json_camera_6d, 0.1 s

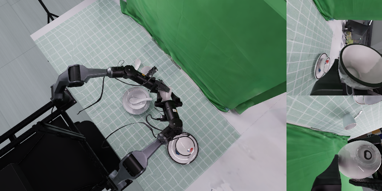R 116 -3 1132, -16 -67 73, -97 -2 -23, 69. L 112 -24 1139, 87 45 19, 28 -14 -95, 75. Camera 1318, 0 -26 -97
{"right": {"position": [0.116, -0.003, 1.132], "rotation": [-0.173, 0.743, 0.646, -0.972, -0.022, -0.235], "gripper": 0.069}, "left": {"position": [0.112, -0.024, 1.139], "rotation": [0.402, -0.880, 0.251, 0.278, -0.145, -0.950], "gripper": 0.075}}

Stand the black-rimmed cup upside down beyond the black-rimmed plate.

{"right": {"position": [0.118, -0.006, 1.137], "rotation": [-0.187, 0.740, 0.646, -0.970, -0.034, -0.242], "gripper": 0.028}, "left": {"position": [0.110, -0.022, 1.132], "rotation": [0.425, -0.883, 0.197, 0.247, -0.096, -0.964], "gripper": 0.034}}
